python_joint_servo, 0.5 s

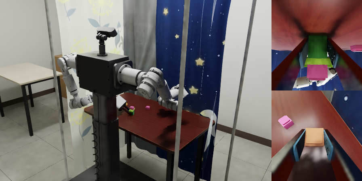R joints -52 95 92 -52 38 72 -71, 604 -70 68, 29 65 -70, 91 -41 -1, 31. L joints 81 108 64 84 -36 -89 96, 360 80 16, 29 -78 -56, 94 34 1, 31. Camera -1032 -1150 895, 72 61 -34, 64 -76 0
right.servo_j([-0.902, 1.654, 1.598, -0.900, 0.655, 1.256, -1.233])
right.gripper.move(0.031)
left.servo_j([1.411, 1.890, 1.116, 1.471, -0.620, -1.556, 1.681])
left.gripper.move(0.031)

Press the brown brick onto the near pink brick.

right.servo_j([-0.878, 1.654, 1.584, -0.980, 0.636, 1.334, -1.161])
right.gripper.move(0.000)
left.gripper.move(0.000)
